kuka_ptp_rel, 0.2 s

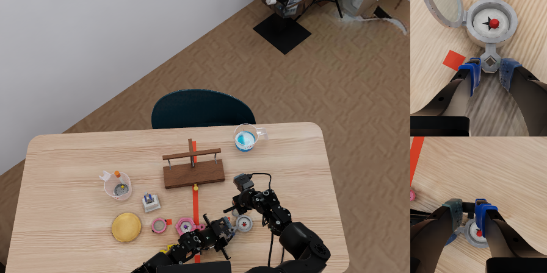R joints 37 47 -58 75 65 4 -40, 307 -142 86, 23 33 -92, 40 -89 -22, 15. L joints -20 0 59 43 -6 -15 -3, 228 -113 12, 33 -71 -62, -90 -43 1, 22. Camera -29 -26 1299, 44 -2 -90, -6 -100 -1

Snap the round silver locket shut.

R: PTP_REL {A1 -0.56, A2 0.47, A3 0.13, A4 0.49, A5 0.41, A6 0.23, A7 0.37}
R: GRIP(0.0)
L: PTP_REL {A1 0.10, A2 -0.03, A3 0.02, A4 -0.13, A5 -0.01, A6 0.06, A7 -0.25}
L: GRIP(0.0)
